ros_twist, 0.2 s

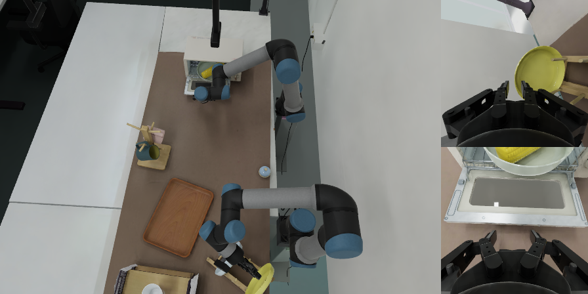R 537 -343 46, 0 -49 -87, -100 -3 2, 69. L 224 676 281, -72 48 -51, 42 -28 -86, 27. Camera 365 797 1663, 3 -45 -89, -100 -7 1

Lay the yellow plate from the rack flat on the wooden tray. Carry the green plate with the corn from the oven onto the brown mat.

right_twist: {linear: {x: -0.010, y: -0.032, z: 0.167}, angular: {x: 0.09, y: 0.44, z: 0.98}}
right_gripper: {position: 0.059}
left_twist: {linear: {x: 0.000, y: 0.000, z: 0.000}, angular: {x: 0.00, y: 0.00, z: 0.00}}
left_gripper: {position: 0.027}
